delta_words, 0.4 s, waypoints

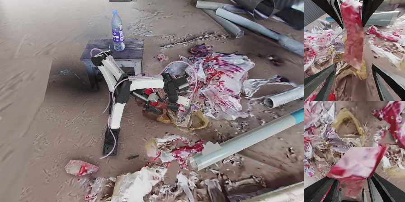R 145 891 926, 26 95 16, -32 24 -92, 54. L 43 927 979, 85 48 -21, -38 29 -88, 78. Camera 1075, 0 67 74, 100 1 0

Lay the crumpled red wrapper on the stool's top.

R tipaway 0 close 7 L right 21 up 18 near 13 tipnear 3 tipright 3 open 1
